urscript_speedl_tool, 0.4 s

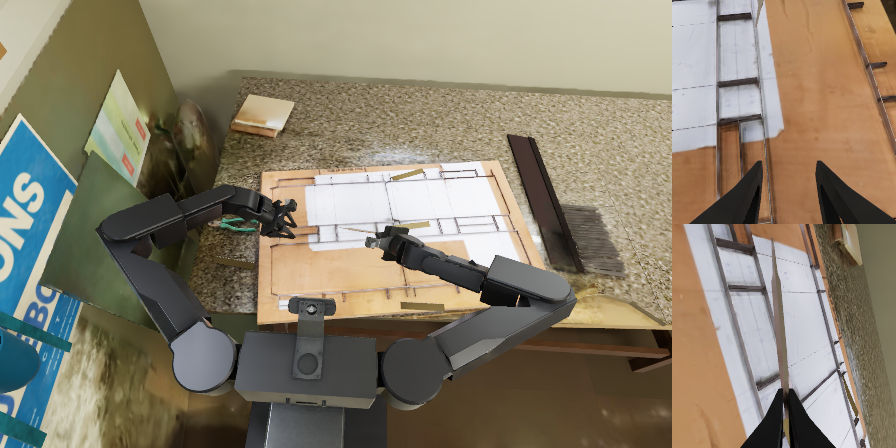R 154 963 616, -44 54 72, 20 -72 66, 3. L -110 953 619, 68 73 -4, -5 -1 -100, 37. Camera 1088, 2 83 56, 100 -2 0

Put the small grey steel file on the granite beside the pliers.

speedl(in_tool([0.106, -0.011, 0.049, -0.19, 0.07, -0.19]), a=5) # right
rq_move(254) # right
speedl(in_tool([0.082, -0.019, 0.042, 0.01, 0.06, -0.02]), a=5) # left
rq_move(158) # left
